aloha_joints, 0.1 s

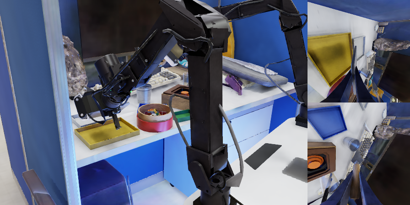R joints 25 108 95 -30 14 -93, 495 -107 192, 71 10 -69, 63 35 70, 17. L joints -2 93 50 8 8 -83, 445 250 103, 77 -21 -60, 58 -14 80, 6. Camera -255 759 450, 64 -68 -36, -73 -69 0
[-0.036, 1.624, 0.873, 0.135, 0.144, -1.442, 0.07, 0.432, 1.887, 1.666, -0.527, 0.241, -1.620, 0.19]

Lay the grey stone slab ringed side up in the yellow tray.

[-0.030, 1.649, 0.884, 0.138, 0.165, -1.446, 0.00, 0.430, 1.914, 1.694, -0.547, 0.244, -1.660, 0.00]
